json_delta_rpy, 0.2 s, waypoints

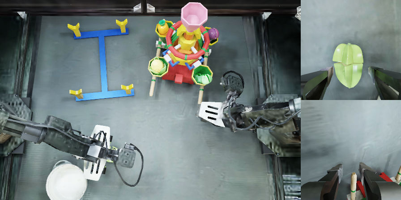R 27 -192 56, 25 32 -91, 15 92 37, 26. L -96 120 32, -3 -11 -99, -98 18 1, 60. Camera -151 -21 908, 26 0 -97, 0 -100 0

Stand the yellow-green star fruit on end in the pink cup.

{"right": {"position": {"x": -3.3, "y": -6.9, "z": -5.8}, "rotation": {"roll": -2.2, "pitch": -0.1, "yaw": 0.5}, "grip": 0.44}, "left": {"position": {"x": 3.9, "y": 1.5, "z": -4.8}, "rotation": {"roll": 0.4, "pitch": 0.0, "yaw": 0.3}, "grip": 0.99}}
